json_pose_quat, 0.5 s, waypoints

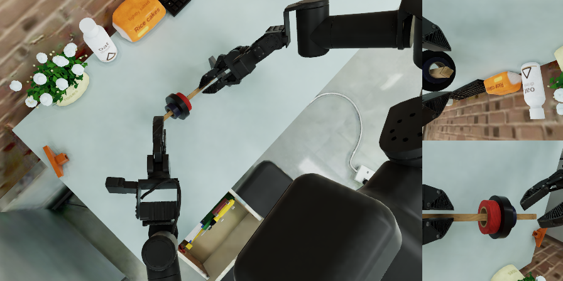R 432 -193 81, 30 72 -62, 94 -11 33, 12. L 432 -21 119, 68 -63 -37, 23 -30 93, 61. Camera 199 22 998, 11 -12 -99, -73 -69 0
{"right": {"position": [0.432, -0.193, 0.081], "rotation": [0.158, -0.626, -0.647, -0.406], "gripper": 0.012}, "left": {"position": [0.432, -0.021, 0.119], "rotation": [0.505, 0.769, 0.309, 0.241], "gripper": 0.061}}

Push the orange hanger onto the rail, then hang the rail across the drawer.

{"right": {"gripper": 0.000}, "left": {"position": [0.434, 0.043, 0.127], "rotation": [0.431, 0.793, 0.368, 0.222]}}
